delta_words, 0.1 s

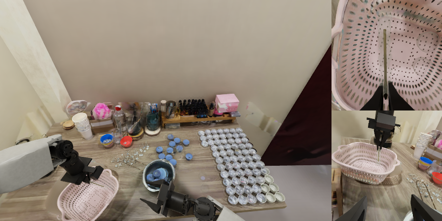R -83 610 266, -93 12 34, 31 -22 92, 54. L -332 644 326, 14 99 -3, -25 1 -97, 6. Base. Camera 748, -1 64 76, 100 2 0

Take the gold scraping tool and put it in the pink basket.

R left 5 down 9 near 12 tipleft 2 open 1 L left 4 down 26 near 6 tipnear 1 tipleft 1 close 6 B500500500
